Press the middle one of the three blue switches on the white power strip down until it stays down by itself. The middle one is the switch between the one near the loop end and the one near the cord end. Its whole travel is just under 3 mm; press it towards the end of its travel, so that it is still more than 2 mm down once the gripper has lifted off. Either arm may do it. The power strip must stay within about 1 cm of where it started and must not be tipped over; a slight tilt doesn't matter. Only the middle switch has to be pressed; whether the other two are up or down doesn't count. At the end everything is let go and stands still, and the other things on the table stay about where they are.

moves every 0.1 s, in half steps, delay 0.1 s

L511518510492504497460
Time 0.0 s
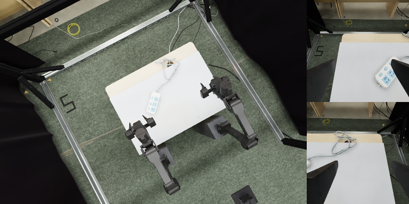C586 R584780303463566565587500549086 L474777243463564567588500548086

L520536522487508493460
L536562538478514490460
L541580546472516488460
L547594553469518487473
L545598554469516487485
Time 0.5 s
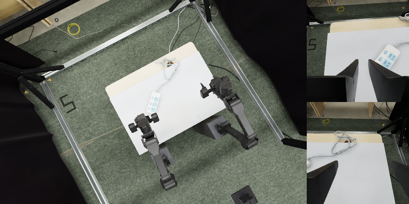C586 R584780303463566565587500549086 L482793252476579557593501537000

L544606556469516487500
L545610558470518488500
L540604554474516489500
L535596550476514490500
L524570536484510492500
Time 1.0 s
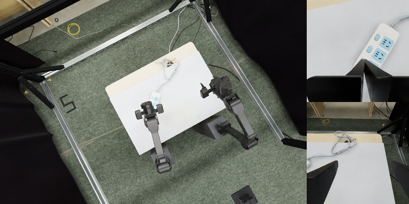C586 R584780303463566565587500549086 L493820265491592537597499525000

L517548525489506494500
L509522512494502498500
L502506505
hold
hold
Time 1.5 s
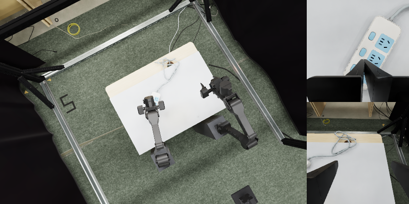C586 R584780303463566565587500549086 L495826268495595532598498522000

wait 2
L499508510
L498516518
L497530520
L500536519
L500538513
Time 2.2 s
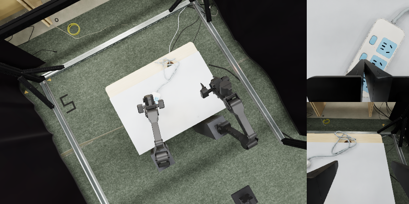C586 R584780303463566565587500549086 L494831272494594532598498522000

L500532506
L500526500
L500522500
L501516498
L501512496
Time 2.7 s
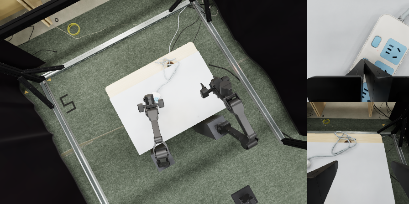C586 R584780303463566565587500549086 L495837273494594533598498522000

L501508498
L501504498
L501496498
L500488500
L500490500
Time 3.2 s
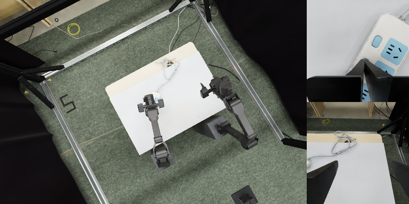C586 R584780303463566565587500549086 L495837273494595532598498522000

L500496500
hold
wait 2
L501478496500500500540
L503462492500500500540
L509440469500500500540
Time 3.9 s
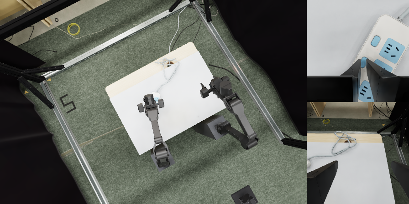C586 R584780303463566565587500549086 L495833272494595532598498522030

L512430447500500500540
L515436433500500500538
L517450428500500500526
L513470445500500500505
L508484465
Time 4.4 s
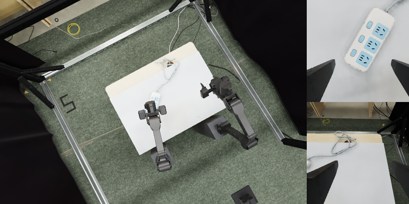C586 R584780303463566565587500549086 L498819258494594533598498522086

L505494487
L502500494
hold
hold
hold
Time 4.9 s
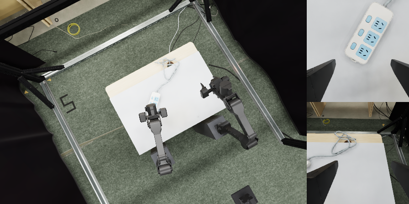C586 R584780303463566565587500549086 L498818256494594532598498522086

hold
hold
hold
hold
hold
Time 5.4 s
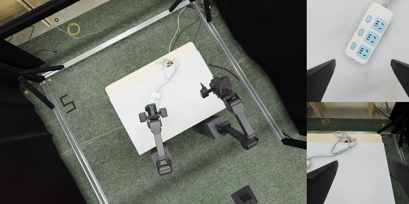C586 R584780303463566565587500549086 L498818256494594532598498522086

hold
hold
hold
hold
hold
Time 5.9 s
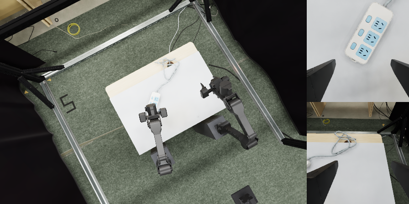C586 R584780303463566565587500549086 L498818256494594532598498522086

done
